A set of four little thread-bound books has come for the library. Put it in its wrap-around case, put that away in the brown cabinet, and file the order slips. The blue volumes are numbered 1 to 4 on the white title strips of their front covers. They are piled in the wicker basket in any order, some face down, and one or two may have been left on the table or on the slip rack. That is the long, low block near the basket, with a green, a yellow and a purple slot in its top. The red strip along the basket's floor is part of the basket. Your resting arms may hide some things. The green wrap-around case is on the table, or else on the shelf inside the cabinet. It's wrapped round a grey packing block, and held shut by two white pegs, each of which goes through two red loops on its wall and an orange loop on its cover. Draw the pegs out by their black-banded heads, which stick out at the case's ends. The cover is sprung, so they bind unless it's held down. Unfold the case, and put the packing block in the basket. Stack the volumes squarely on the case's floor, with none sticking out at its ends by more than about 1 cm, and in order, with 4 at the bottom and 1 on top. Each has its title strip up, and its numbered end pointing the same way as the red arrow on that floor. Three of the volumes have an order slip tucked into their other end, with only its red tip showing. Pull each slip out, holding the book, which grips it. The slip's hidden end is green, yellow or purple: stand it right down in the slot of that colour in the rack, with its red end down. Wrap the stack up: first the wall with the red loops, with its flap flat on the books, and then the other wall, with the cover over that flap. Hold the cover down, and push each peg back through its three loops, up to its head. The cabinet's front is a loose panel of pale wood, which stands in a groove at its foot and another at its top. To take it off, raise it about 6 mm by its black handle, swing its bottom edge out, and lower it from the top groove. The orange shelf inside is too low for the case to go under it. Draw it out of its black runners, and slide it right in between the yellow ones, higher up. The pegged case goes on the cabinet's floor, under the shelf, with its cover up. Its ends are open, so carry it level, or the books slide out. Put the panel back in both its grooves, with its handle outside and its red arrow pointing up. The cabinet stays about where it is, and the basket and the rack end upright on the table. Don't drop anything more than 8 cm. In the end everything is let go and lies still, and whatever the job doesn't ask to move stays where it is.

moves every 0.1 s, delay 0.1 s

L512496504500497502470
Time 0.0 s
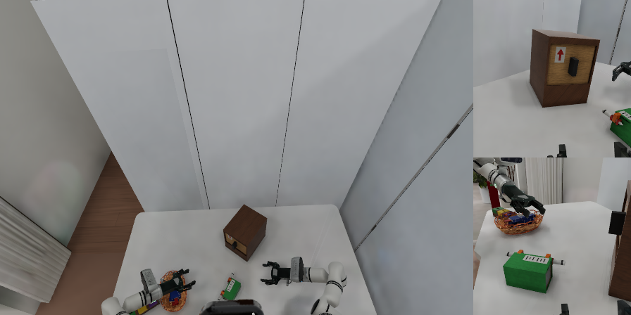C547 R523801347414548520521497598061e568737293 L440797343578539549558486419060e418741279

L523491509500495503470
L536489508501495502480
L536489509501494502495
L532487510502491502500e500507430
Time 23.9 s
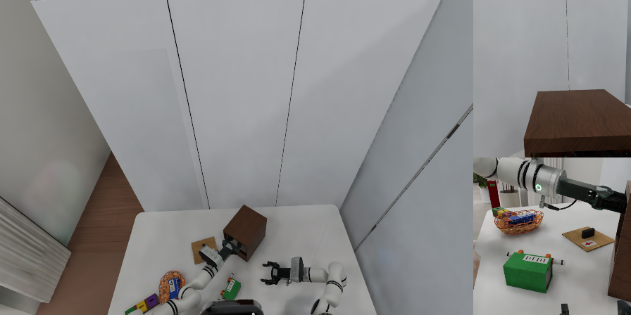C547 R523801347414548520521497598061e568737293 L495780380558521579581499441029e413739280

L488501484
L485501480
L487498476494500504531
L489495475489499507531
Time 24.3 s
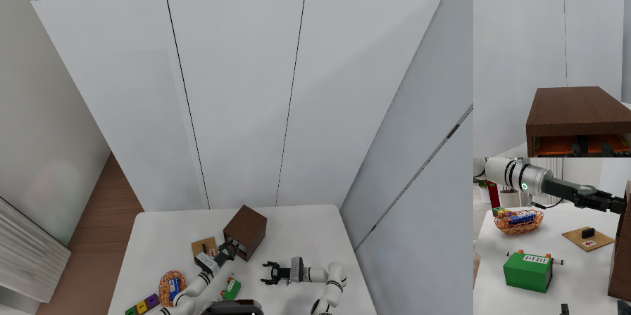C547 R523801347414548520521497598061e568737293 L490780373557525578580503440039e414741270

L494493471486498505521
L495500467484498506505
L495497471485497507500
L494498474486498510500
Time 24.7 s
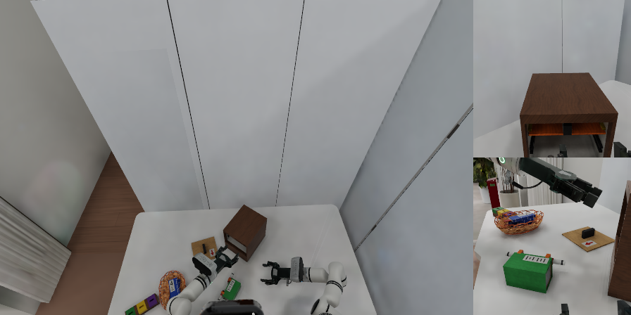C547 R523801347414548520521497598061e568737293 L488776361553544573582496443059e427745252

L494499474487500511500
L495497475487500510500
L497499474487499510500e492502528
L498501475487500511500e493501535
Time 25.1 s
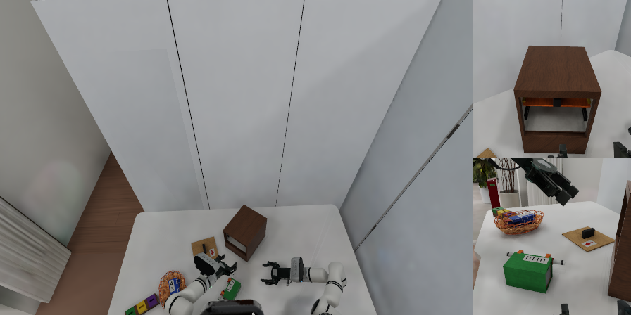C547 R523801347414548520521497598061e568737293 L486776350544564562584495446059e428746257

L496503475487500511500
L496501476487499510500
L498503476488500509500e501494543
L498507476488500510500e502492542
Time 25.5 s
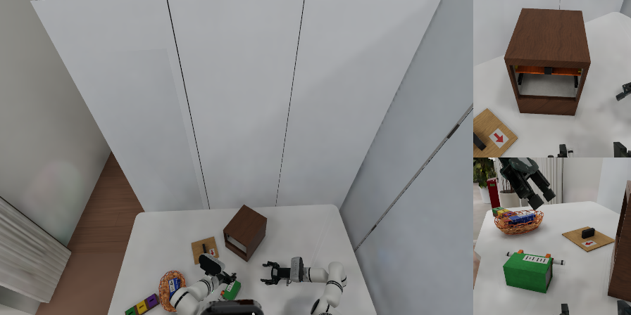C547 R523801347414548520521497598061e568737293 L484778339533581548585496448059e428745271

L497509475487500511500
L497509475487500510500
L499511478489500508500
L499514481490500508500e504491522
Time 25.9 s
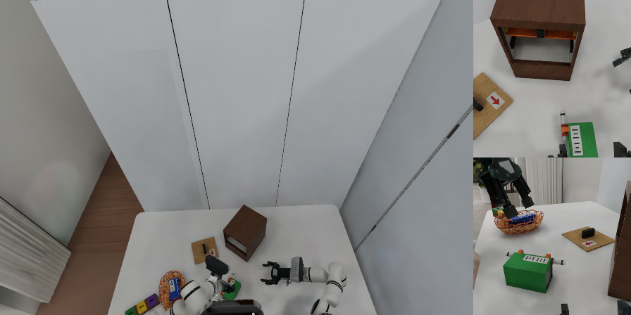C547 R523801347414548520521497598061e568737293 L482782329521592533587498450059e431742284

L499515482490499507500e504491520
L497514483491500508500
L499517491495500505500
L503519499
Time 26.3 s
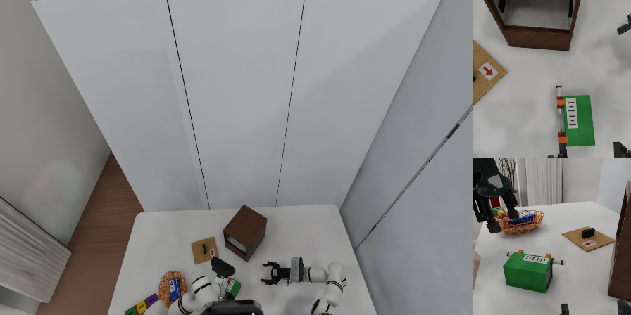C547 R523801347414548520521497598061e568737293 L482789323512597521587500451059e432739289

L501513502e490496506
L499505502e492495509
L499500502
hold
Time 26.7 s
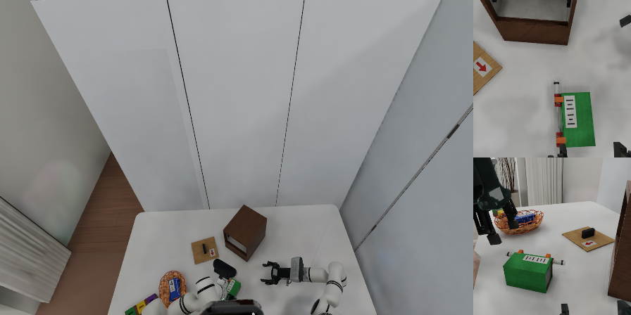C547 R523801347414548520521497598061e568737293 L482792323512597521587500451059e430739290

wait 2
L502508506
L505517511
L506521513e495494510
L506520512e494492514
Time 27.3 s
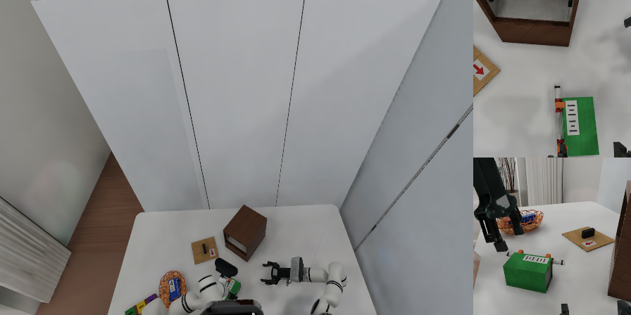C547 R523801347414548520521497598061e568737293 L484798326512597521588500452059e430738291

L505519514
L506519513
L505517509
L505514506e497492513
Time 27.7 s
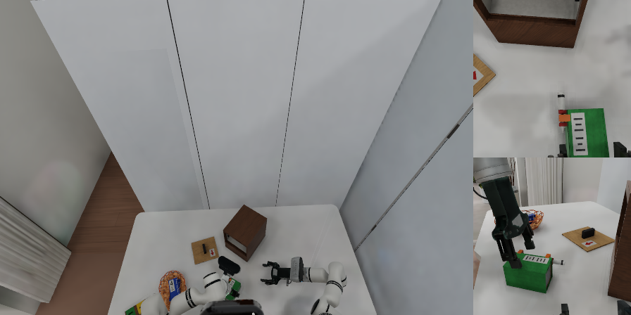C547 R523801347414548520521497598061e568737293 L486805331512597521587500451059e428736294

L503514504e495490515
L500513506
L500508504500500501478
L501502501499500500478
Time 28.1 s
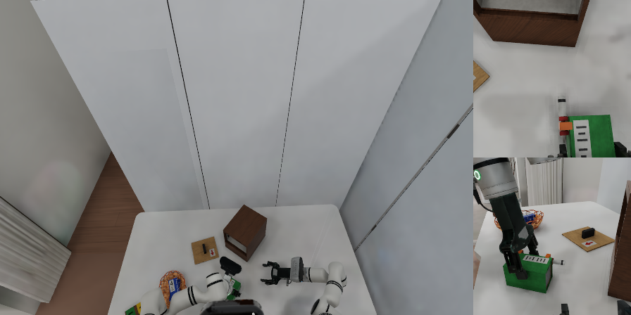C547 R523801347414548520521497598061e568737293 L486810332511597521588500452052e427734297

L502500500499501500485
L501500500500500500488
L501500501500500500488
L501500500500500500488
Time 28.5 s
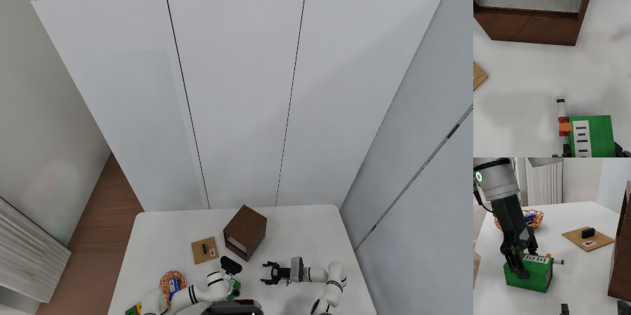C547 R523801347414548520521497598061e568737293 L487810332511597521587500451050e428734297

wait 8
L499497500
L499495500
L500493501
L500493501e494489514
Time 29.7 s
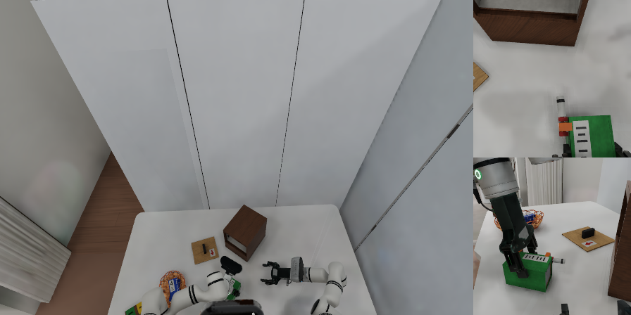C547 R523801347414548520521497598061e568737293 L487809332511597520587500451050e428733298

L500487501500502500490e492485518
L499480503501504500490
L497485503501511500490
L495494502500519500490
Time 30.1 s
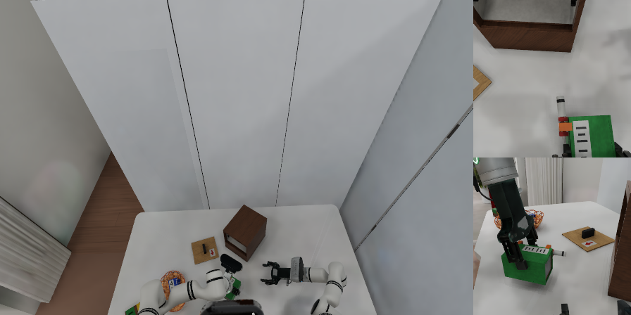C547 R523801347414548520521497598061e568737293 L487803332513597520583500444050e425729303

L493499503500521500490
L494499503500521499490
L494500502500521499490
L493500503500520500490
